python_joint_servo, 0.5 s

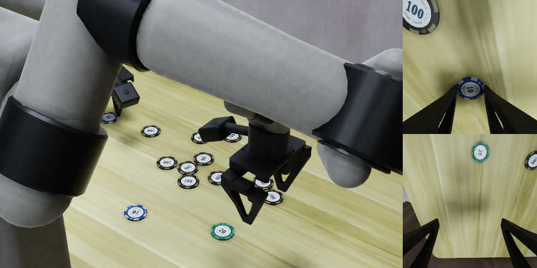R joints -54 73 -75 -141 -7 59 -58, 304 -189 135, -1 -2 -100, 100 -2 -1, 89. L joints -48 48 -64 -75 -21 -1 -60, 468 292 13, 1 1 -100, -94 33 0, 39. Camera -343 -554 768, 66 49 -57, 60 -80 0
right.servo_j([-0.947, 1.277, -1.307, -2.454, -0.122, 1.030, -1.016])
right.gripper.move(0.089)
left.servo_j([-0.841, 0.832, -1.115, -1.307, -0.371, -0.018, -1.041])
left.gripper.move(0.039)

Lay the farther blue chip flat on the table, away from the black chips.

right.servo_j([-0.944, 1.285, -1.309, -2.456, -0.123, 1.024, -1.010])
left.servo_j([-0.874, 0.906, -1.104, -1.320, -0.339, -0.090, -1.067])
left.gripper.move(0.033)
